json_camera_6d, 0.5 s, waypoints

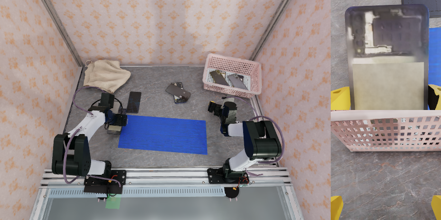R 324 -30 1049, 9 -53 85, 98 19 2, 93. L -268 58 992, 4 19 98, 99 9 -6, 75. Camera 945, 2 -50 -86
{"right": {"position": [0.324, -0.030, 1.049], "rotation": [0.172, -0.828, -0.533, 0.981, 0.194, 0.016], "gripper": 0.093}, "left": {"position": [-0.268, 0.058, 0.992], "rotation": [0.101, -0.978, 0.185, 0.994, 0.092, -0.056], "gripper": 0.075}}

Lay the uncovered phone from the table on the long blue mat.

{"right": {"position": [0.324, -0.031, 1.049], "rotation": [0.172, -0.828, -0.534, 0.981, 0.194, 0.016], "gripper": 0.093}, "left": {"position": [-0.213, 0.082, 0.969], "rotation": [0.051, -0.991, 0.123, 0.998, 0.047, -0.034], "gripper": 0.056}}
